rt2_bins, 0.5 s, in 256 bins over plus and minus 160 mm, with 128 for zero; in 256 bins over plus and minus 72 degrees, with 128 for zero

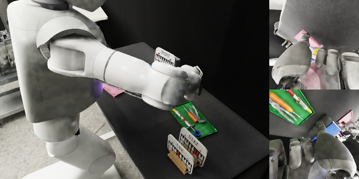R 506 -216 128, 1 18 -98, -100 2 0, 77, tips -62 -49 201, -60 -140 200, -30 -74 98, -9 -79 96, 11 -86 85. L 267 307 19, 6 -41 -91, 98 21 -3, 62, tips -59 58 199, -57 133 200, -25 80 101, -5 81 94, 14 86 83. Camera -126 -782 819, 40 66 -63, 86 -52 0

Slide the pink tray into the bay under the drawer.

0 128 128 128 128 128 128 38 128 128 128 128 128 128 128 128 128 128 128 128 128 128 128 128 128 125 128 128 128 79 128 128 128 128 128 128 128 128 128 128 128 128 128 128 128
